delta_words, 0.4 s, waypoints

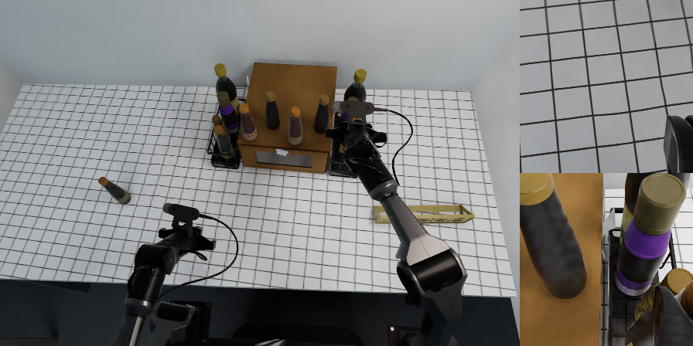R 178 775 502, 12 66 74, 99 1 -16, 25. L -246 850 248, 13 85 51, 97 0 -25, 0. Camera 1029, -9 90 43, 100 10 0

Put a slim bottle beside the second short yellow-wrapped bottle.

R down 15 tipaway 0 close 25 L right 0 tipaway 0
